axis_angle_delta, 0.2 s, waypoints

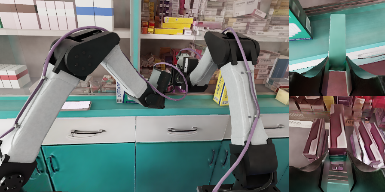R 603 -219 85, 99 11 -11, 11 -99 0, 29. L 434 -100 34, 91 -17 -37, -20 -98 -3, 27. Camera -250 8 406, 89 -8 -44, -7 -100 3

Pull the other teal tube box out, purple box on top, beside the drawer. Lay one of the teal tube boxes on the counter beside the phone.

right position: 0.2 0.0 1.5; rotation: 0.21 -0.98 0.00 1.7; gripper: 2.2
left position: -0.6 0.5 1.6; rotation: -0.29 0.09 0.95 1.5; gripper: 2.1
